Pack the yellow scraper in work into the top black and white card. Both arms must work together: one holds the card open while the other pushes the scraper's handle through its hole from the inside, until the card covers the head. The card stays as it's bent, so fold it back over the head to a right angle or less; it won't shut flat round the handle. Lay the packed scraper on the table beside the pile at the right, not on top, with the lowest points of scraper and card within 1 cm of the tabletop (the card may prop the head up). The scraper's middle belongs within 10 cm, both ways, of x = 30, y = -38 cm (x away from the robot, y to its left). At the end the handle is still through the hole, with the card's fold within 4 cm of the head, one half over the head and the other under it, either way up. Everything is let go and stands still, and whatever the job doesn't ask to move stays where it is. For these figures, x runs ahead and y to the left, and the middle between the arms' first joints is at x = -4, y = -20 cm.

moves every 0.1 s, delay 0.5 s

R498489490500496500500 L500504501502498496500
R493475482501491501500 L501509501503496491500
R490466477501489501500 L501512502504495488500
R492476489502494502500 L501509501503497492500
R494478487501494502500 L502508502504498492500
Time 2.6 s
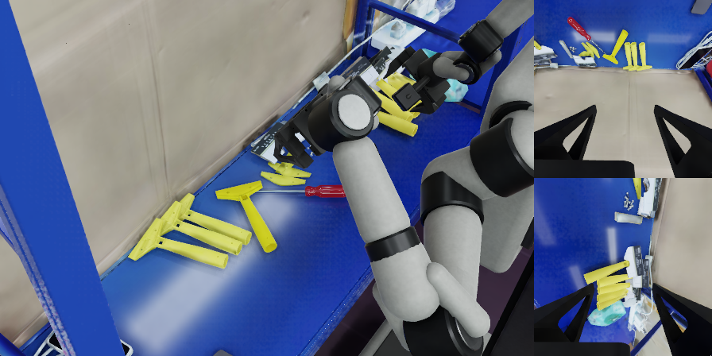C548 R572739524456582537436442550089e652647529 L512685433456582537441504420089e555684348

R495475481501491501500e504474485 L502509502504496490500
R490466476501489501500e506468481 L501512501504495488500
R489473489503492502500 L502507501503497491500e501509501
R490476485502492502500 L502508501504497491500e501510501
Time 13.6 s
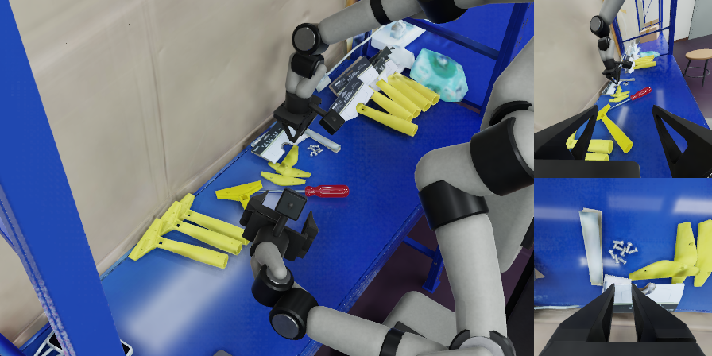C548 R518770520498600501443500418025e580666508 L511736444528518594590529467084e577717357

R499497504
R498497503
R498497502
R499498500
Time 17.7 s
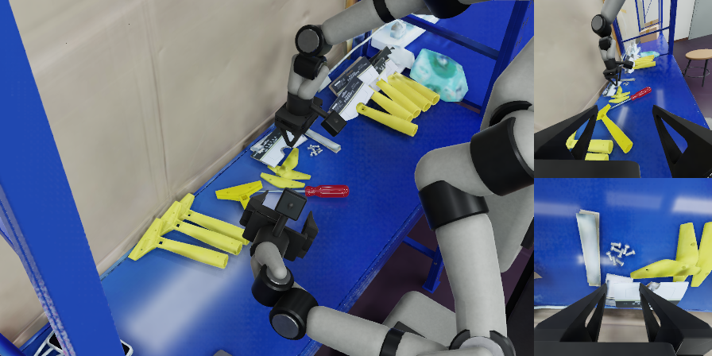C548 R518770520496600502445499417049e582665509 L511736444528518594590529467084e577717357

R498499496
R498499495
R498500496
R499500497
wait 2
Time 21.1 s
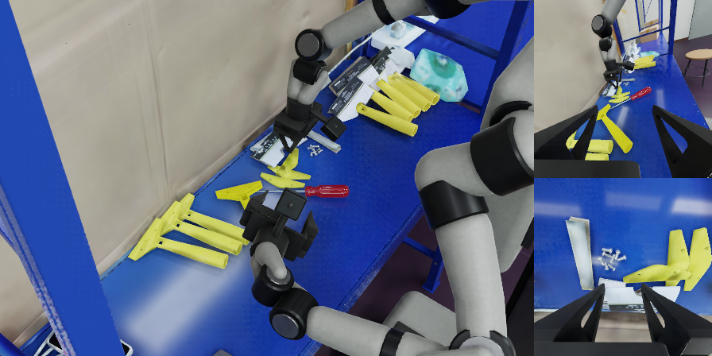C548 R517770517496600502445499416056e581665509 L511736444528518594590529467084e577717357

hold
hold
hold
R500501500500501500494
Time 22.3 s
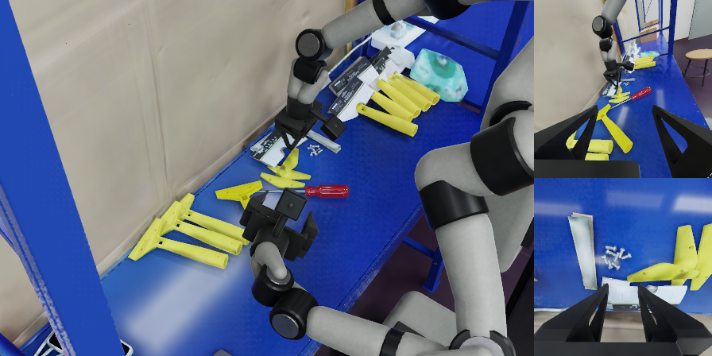C548 R517771518496600503444500417043e582665509 L511736444528518594590529467084e577717357

hold
hold
hold
R500500500500500500490
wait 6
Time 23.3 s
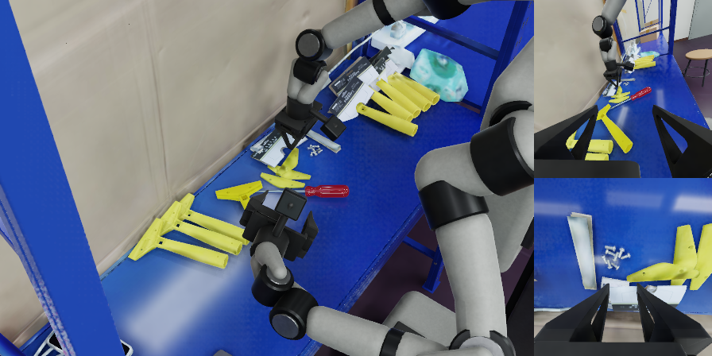C548 R517771518495600503444500417041e582665509 L511736444528518594590529467084e577717357

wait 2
R503489498
R505478496
R505473499504499505490
R504474503508500510490
R507478500509500513490
R506478499510499515490
R506477499510499516490
R505477498510499516490 Le502504504
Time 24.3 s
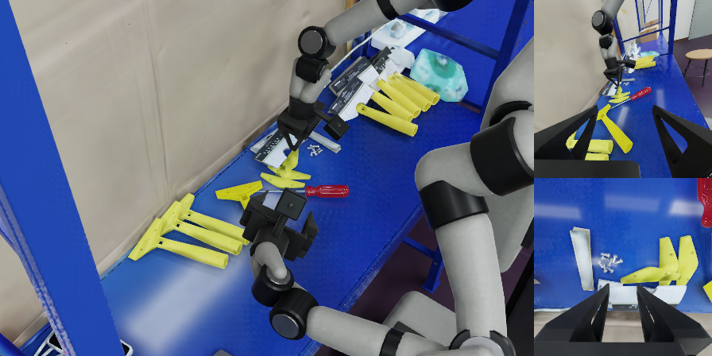C548 R518765514493600503445498416041e585659512 L511736444528518594590529467084e577717357

R505478496510499516490 L500497514504503504500e493508510
R505479496510499515490 L500494529507506508500
R504487498506499509490 L498494522505504507500
R504486499506499509490 L494491521506503508500
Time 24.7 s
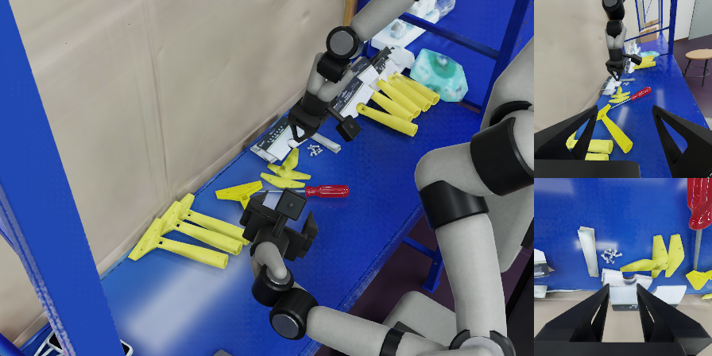C548 R521757512473595515446498416041e593647516 L511736444528518594590529467084e576718358

R504482498509499513490 L496493529508504510500
R506489497506499508490e511500506 L498494523505503507500
R504488497506499509490e511503508 L495491522506503508500
R504483498508500514490 L496492529508504510500
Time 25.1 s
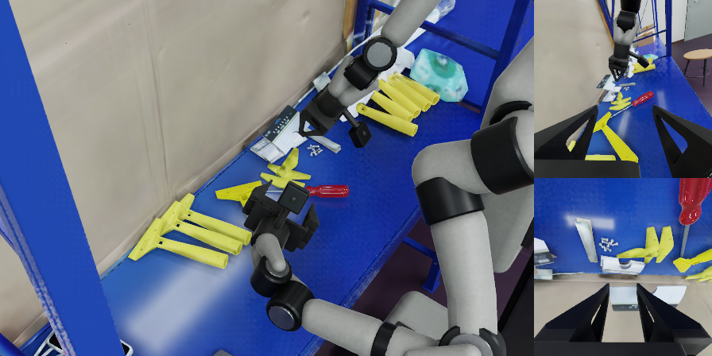C548 R523751509456586524448497414041e599640518 L512734452533513593586536464084e573720361

R508492493504500508490 L498493523506503507500
R506492494504500507490 L495491519506502507500
R501487495506499510490 L496494521506503508500
R504489493506498509490e505508506 L499494524506504508500
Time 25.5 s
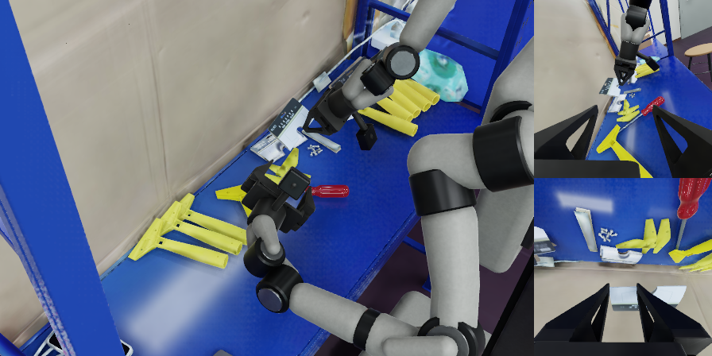C548 R522744509442575532450498414041e601639518 L511733460537509593580547464084e567723367

R502494494503499505490e509510509 L497494514504502505500
R503495497501501504490 L498497511502502504500
R504495499503501504490 L501499511502502504500
R503494496503499505490 L501498512503503504500
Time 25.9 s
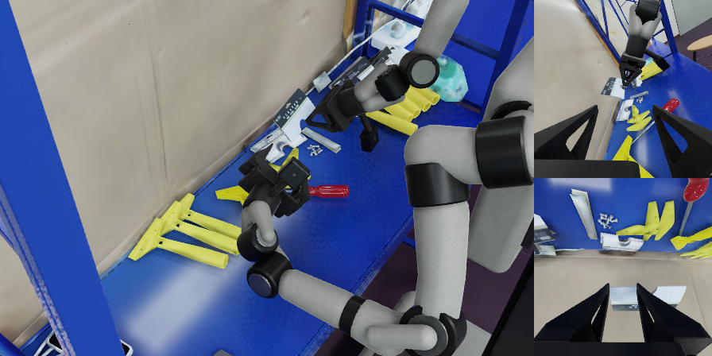C548 R525740507432563538450498414041e603640520 L511731470541504591574558464084e562725374

R503497497502499504490e508510508 L500498510502502504500
R501496495501499503490e510512510 L500499509501502503500
R504500498501501502490 L501499508501502503500
R504500500 L501500507501502503500
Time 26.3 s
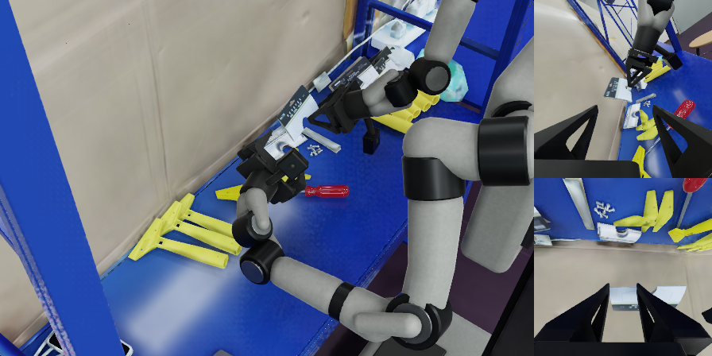C548 R526736506427556540451499413041e605642521 L511729475543502590569564466084e559726379

R502498497501500502490e507509507 L501500507501501503500
R503498498501500503490e510511509 L501500507501501502500e492497504
R503501499 L501500505e493497501
R502501501
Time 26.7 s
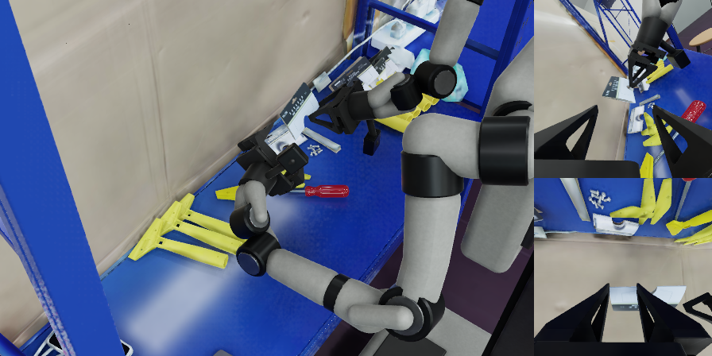C548 R526734505424551541452499412041e606644523 L511728478545501589566567466084e557726383

hold
L498501499
hold
hold
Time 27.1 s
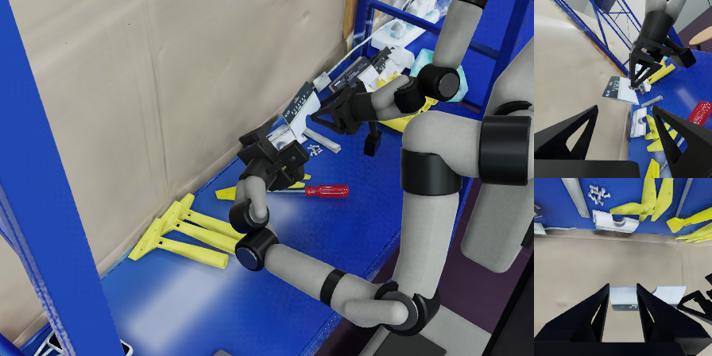C548 R527734504423548542452499412041e608646524 L511728481546499589565569467084e556726385

hold
hold
hold
L504497509501501500500
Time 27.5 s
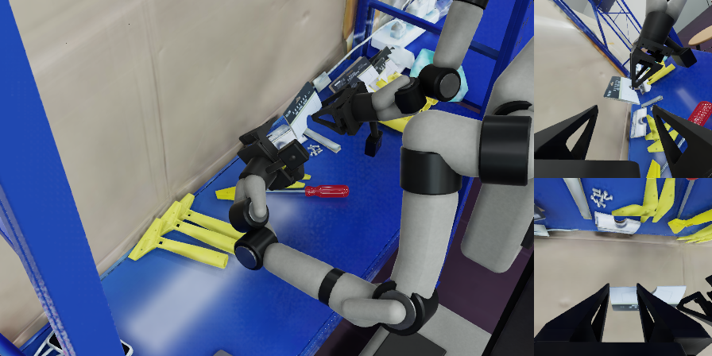C548 R527734504423548542452499412041e608647525 L511728481546500589564569467084e555726385

L508494518502502500500
L511494522
L510496519
L508498514
L505496508501500500495
L503497504501500500495
L501498502501500499492
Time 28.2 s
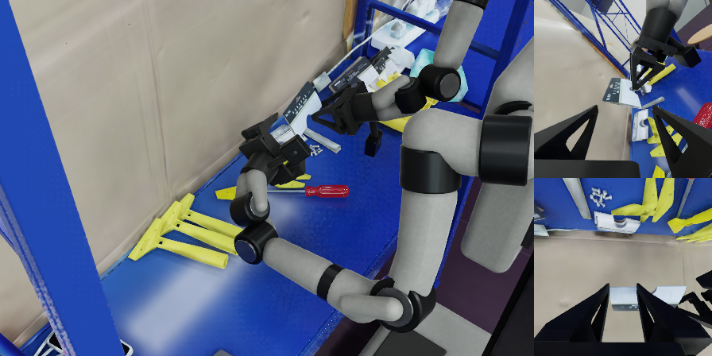C548 R527734504423548542452499412041e608647525 L513727484547500588563570466084e554726386

L501498502501500499492
L501498502501500499492
L502497501501500499492
L501498501500500500492
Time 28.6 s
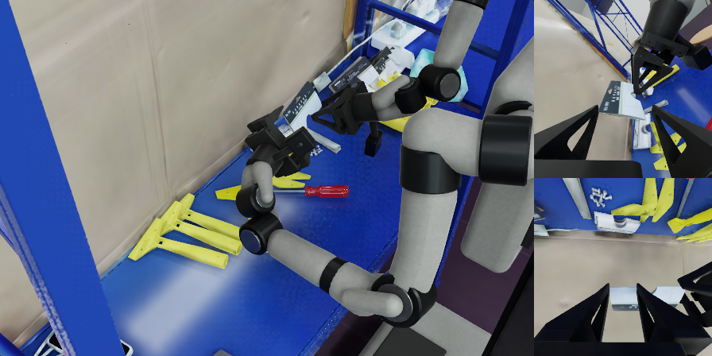C548 R527734504423548542452499412041e608647525 L515727489547500588563570466079e555727389

L501499501500501500492
L501500500500501500492
L501500500500500500495
L501500500500500500495
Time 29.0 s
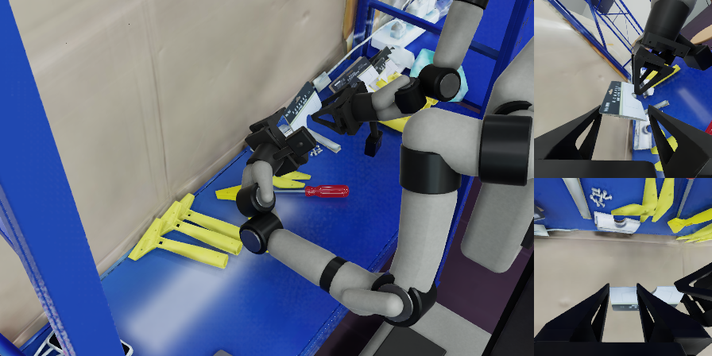C548 R527734504423548542452499412041e608647525 L515727489547499588563570467068e555727389

L500502501497500494506
L498502501494501489500
L497503501492501485500
L496504500491500484500
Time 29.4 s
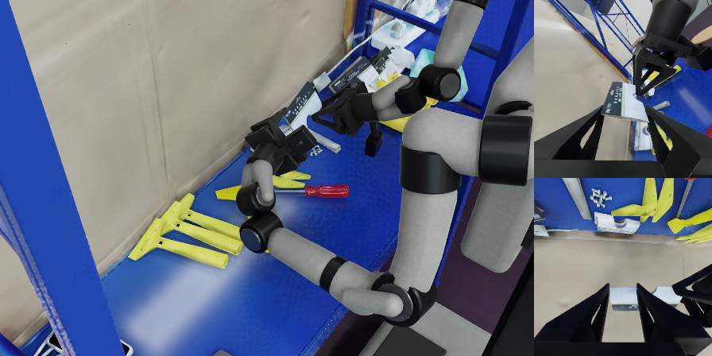C548 R527734504423548542452499412041e608647525 L515726489547499588563570467063e555727389

L496505500491500483500
L497506499491500482500
L497507499490499482500
L497507499490499483500
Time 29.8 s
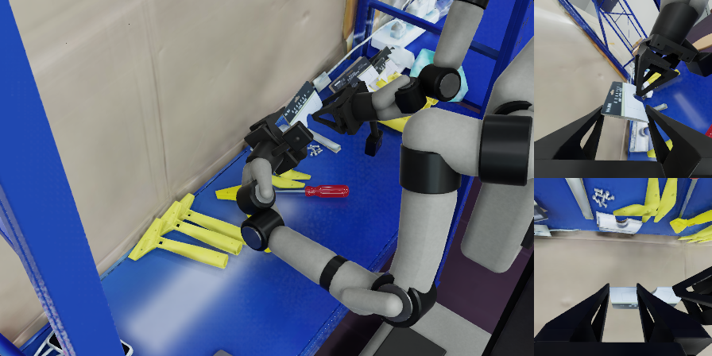C548 R527734505423548543451499413041e609647525 L514727490548499588571560462063e555727388

L497508499490500483500
L498508499490500482500
L498506499494500490500
L499504499497500498500
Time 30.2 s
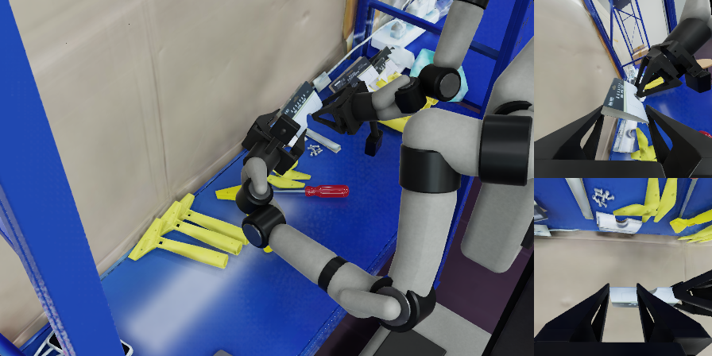C548 R527734504423548543451499413041e609647525 L513728491548498588582536456063e554725385

L500503499
L500502499
L500503499
L500503499
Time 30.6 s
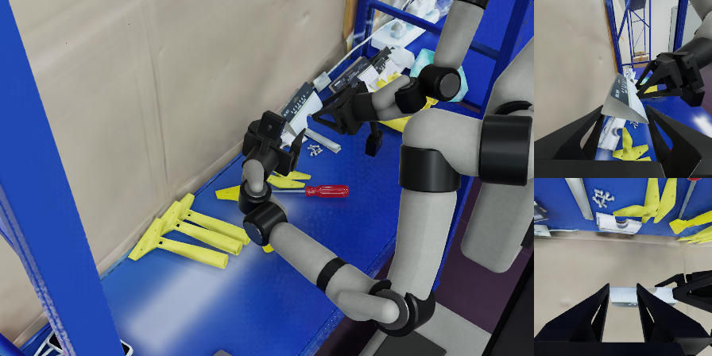C548 R527734504423548542451500413041e609647525 L513730491547498588587514453063e553724383

L500502499
L500502499
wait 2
R500500500500500500514
R500500500500500500515
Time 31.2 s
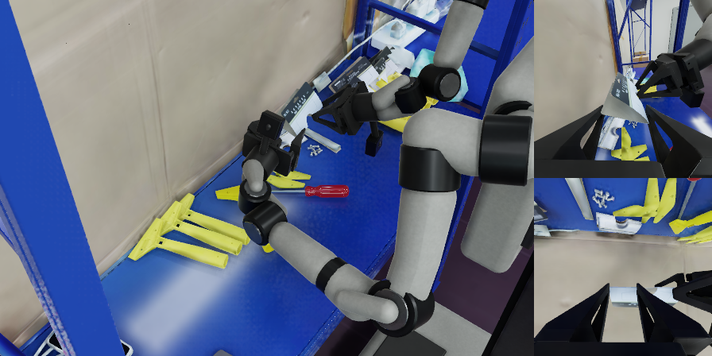C548 R527734504423548542451500413041e609647525 L512730491547498588587513453063e552724382

R500500500500500500511
hold
hold
hold
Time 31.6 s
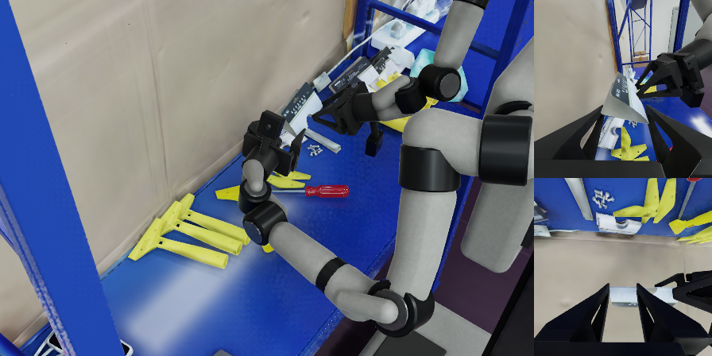C548 R527734504423548542451500413042e609647525 L513730491547498588587512453063e552723382

hold
R498502501
R496503503
R496502503
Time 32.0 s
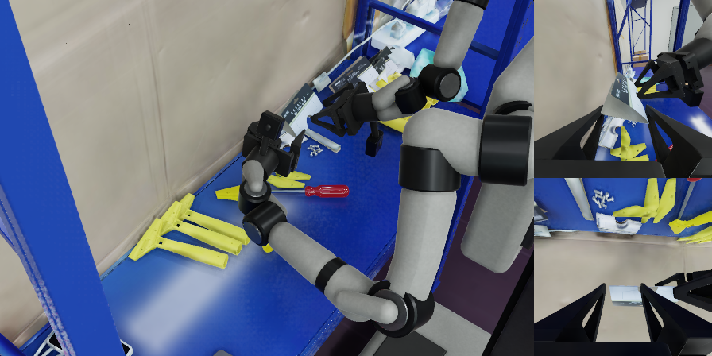C548 R527734504423548542451500413053e609647525 L513730491548499588587512453063e552723382

R498502500e503506503
R499502498500500499473e503506503
R501503500500500499473
R501502499500500499485
R501502499500500499486
R501502499500500499486
R501502499500500499486
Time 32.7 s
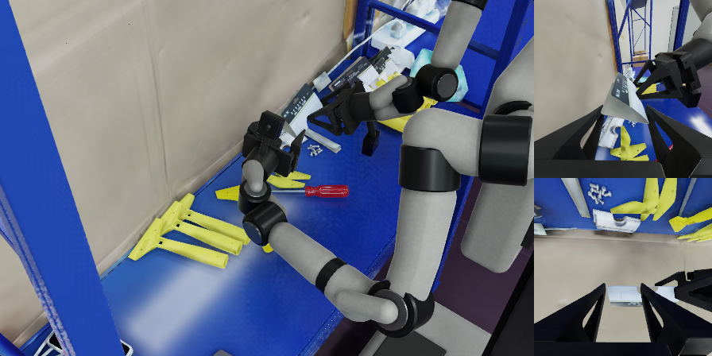C548 R526734505423547543451499413042e609648525 L512731491547499588587512453063e552723382

R501502499 L500499500500500500514
L500499500500500500512
L500499500500500500507
hold
hold
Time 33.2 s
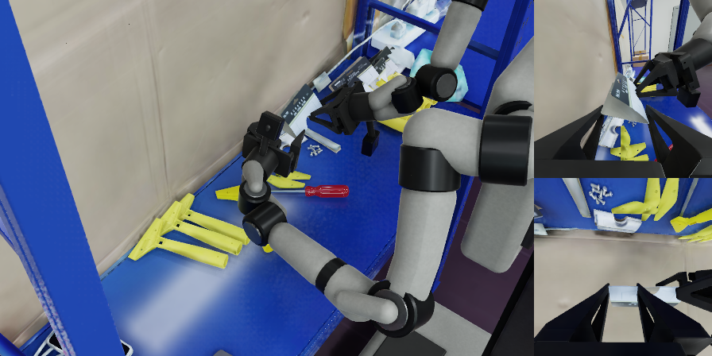C548 R525734505423547542451499413041e609648526 L512731491547499588587512453063e552723382

hold
L498494497494501497495
L497489495487503494495
L494484493485503494492
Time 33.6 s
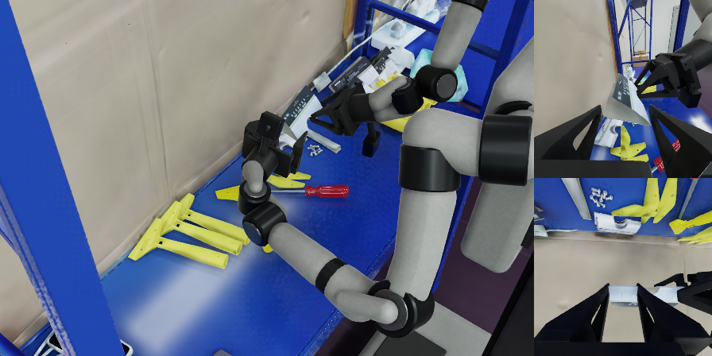C548 R526735504423548542452500412041e609649526 L512731491547499588587512453074e551722381

Re509507505 L491482493485502495492
Re510509507 L493483493484503494492
R502502503 L493484493484503494492
R502501504 L495486495485504495492
R500500503 L498489497485504494492
R500499502 L502495500485504493492
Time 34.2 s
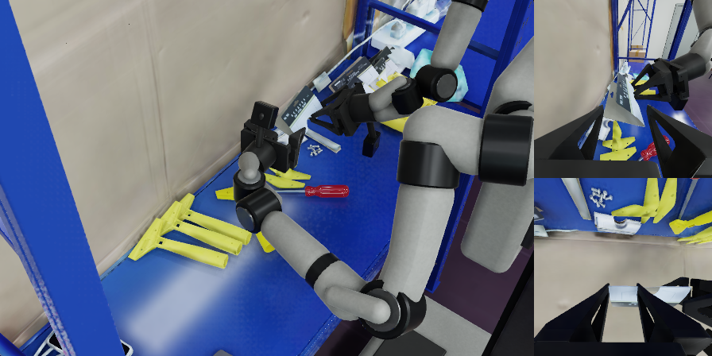C548 R525734504423548542452500412041e609649526 L512728489551510585586495449064e547718378

Re509508505 L504500503484504493492
Re510510506 L503502503484504493492
R501502499 L501501504484504494492
L501501504486503495492
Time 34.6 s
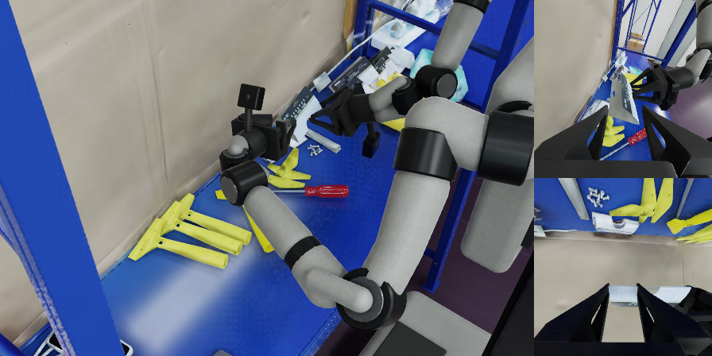C548 R526735504423548542452499412041e611651527 L509722486556525579582474450050e537707377

L501500505488503495492
L501500504491502496495
L501501504490502496492
Re507506503 L502501504488503495494
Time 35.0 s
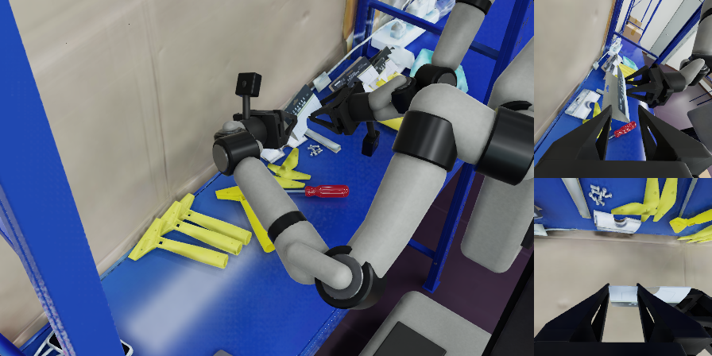C548 R526735504423548542452499413041e613652528 L511724487564536568576453454036e530700381

Re507506504 L502500504490503496500
L500496503496501499500
L499498501
hold
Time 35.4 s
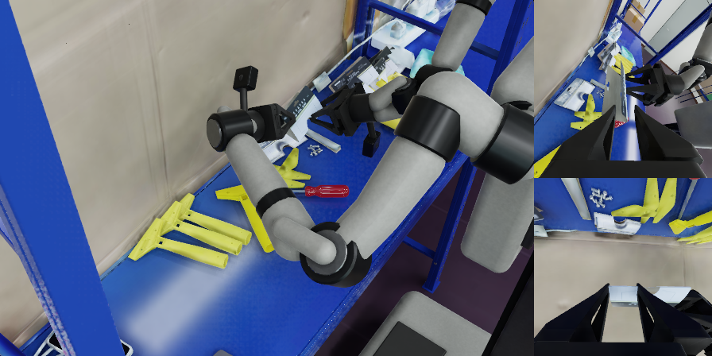C548 R526735504423548542452500412041e614653529 L512725489568542560571442460025e525695387

hold
hold
hold
hold
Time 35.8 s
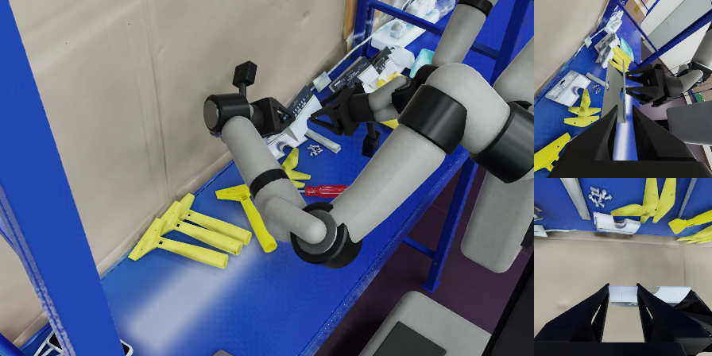C548 R526735504423548542452499412041e615654529 L512725490571544555568436464022e523691391

hold
hold
hold
L501500500500500500478
L500500500500500500478
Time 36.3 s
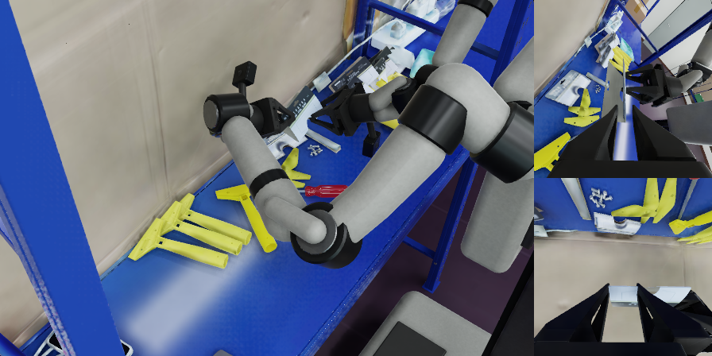C548 R526735504423548542452499412041e615654529 L512725489571544555568436464022e523691391

L500500501500500500491
hold
hold
hold
R500500500500500500514
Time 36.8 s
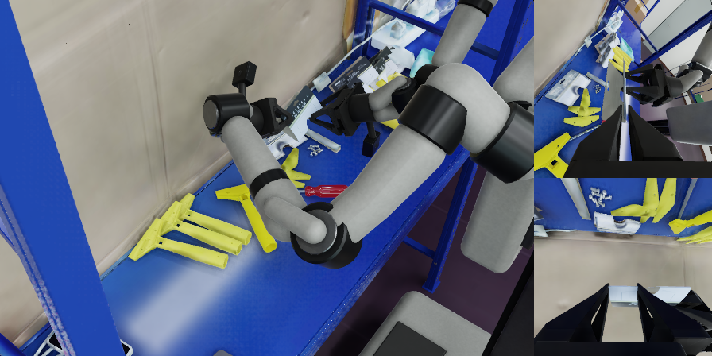C548 R526735504423548542452499412041e615655529 L512725489570545555568436465001e523692391

R500500500500500500514
R500500500500500500512
hold
hold
hold
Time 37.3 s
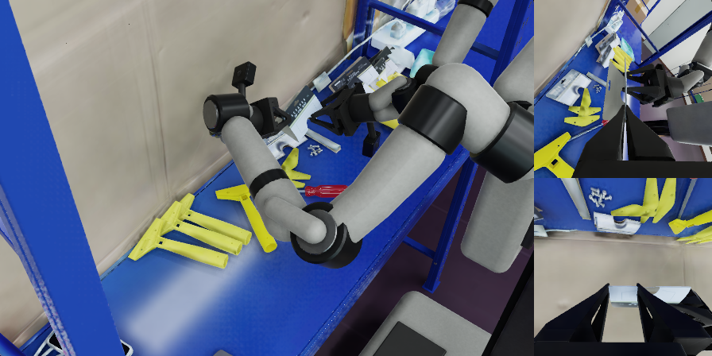C548 R526735504423548542452499412042e615655529 L512725490571545555568436465001e523692391

hold
R505496495
R510492490
R507496489494504501500 L491501488500503499499
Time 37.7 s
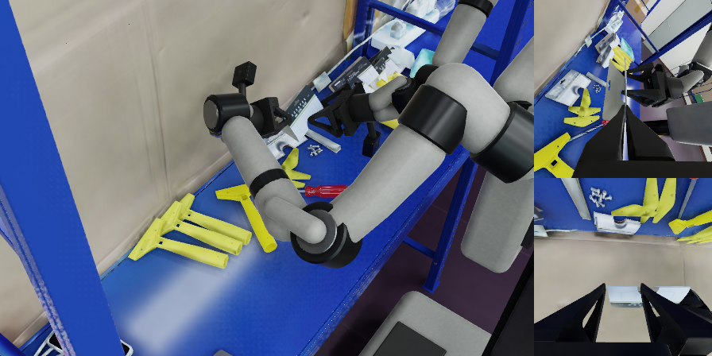C548 R526735504423548542452499412053e615654529 L512725490571544555568436464001e523692391

R501501495488509501500 L482501476499506499499
R496506497485512501500 L475502469498507500499
R495508496485513501500 L473501470498506501499
R496512503486514499500 L475502466497506501499e494472494
R498514505486515498500 L479501464497506500499e494466494
R494510500486513500500 L487492468500505500499
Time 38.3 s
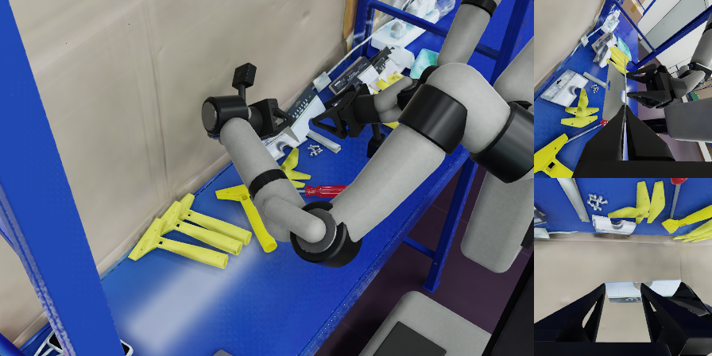C548 R527733501425551542448493415054e616656530 L511726486575541551563433461001e522689391

R494510500486514500500 L491487468502504500499
R495511500485513500500 L497490467502503502499
R494510494485512501500 L497491466501501503499
R493509493485512501500 L500489465501501503499
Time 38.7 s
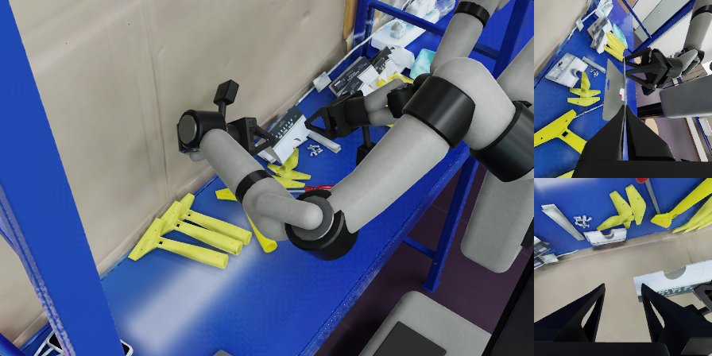C548 R525735498430558542437477426055e614662530 L504728475579543543560433457002e520682389

R492510493485512501500 L505490466502501503499e510473474
R493510495485512500495 L506492464502501503499e512471475
R494510494485512500495 L505492464501500503499
R493509494485512501500 L503489466501500504499
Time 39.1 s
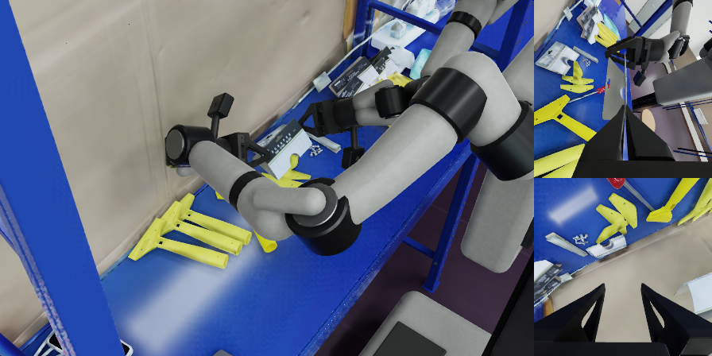C548 R522738499438566542425463446055e613670530 L502725462582543539557433453001e520672383

R493510494485512500500 L505490466501500503499
R493510494485512500500 L504497478
R493509494485512501500 L501500492
R493510493484512501500
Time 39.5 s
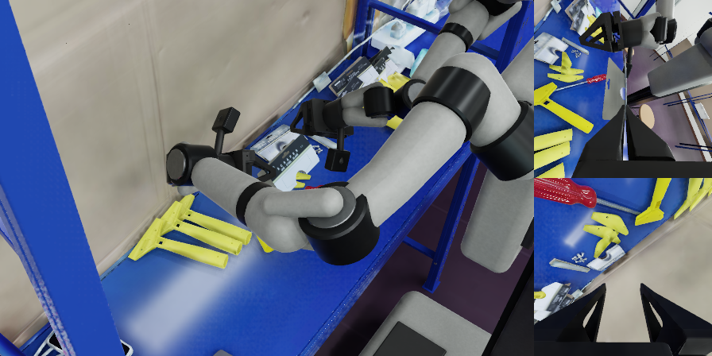C548 R519741497443573538418453468051e612678529 L505721449582543538557436449001e524662373

R493510493484512500500
R492509493485512501500
R492508493485512501500
R492509493485512501500
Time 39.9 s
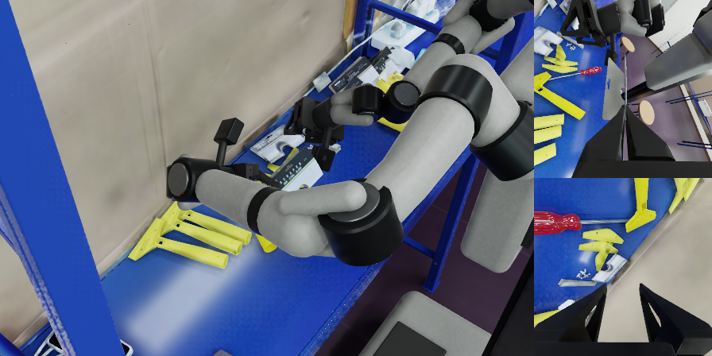C548 R515743495448579531415447493050e611687526 L506718438580546538560438449001e529654367

R492509493485512501500
R492509492485512501500
R492509492485512501500
R492509493485512501500
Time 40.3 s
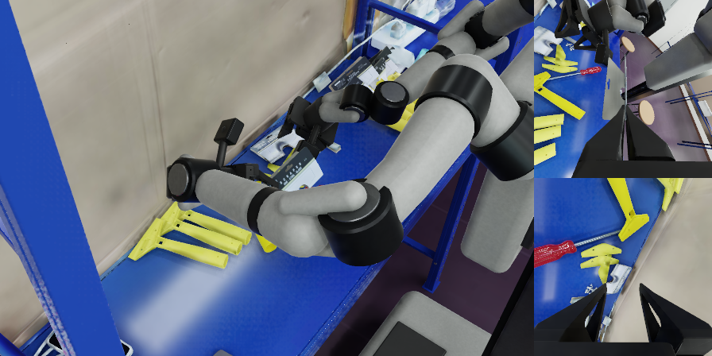C548 R512747493452585521417448522050e610697522 L506718438580546538559438449001e529654367

R492509493485512501500
R493509493485512501495
R492509492484512501495
R492508492484512501500
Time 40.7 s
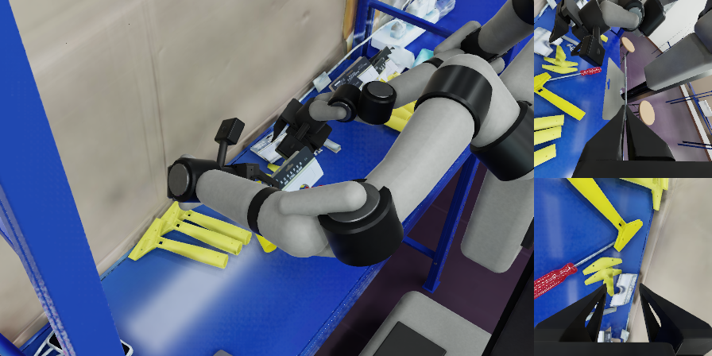C548 R508750491454588511424454545050e609705516 L506718438580546538560438449001e529654367

R492508492485512500500e495515480
R492508491485512500500
R491507493485513501500
R495505495490508501500
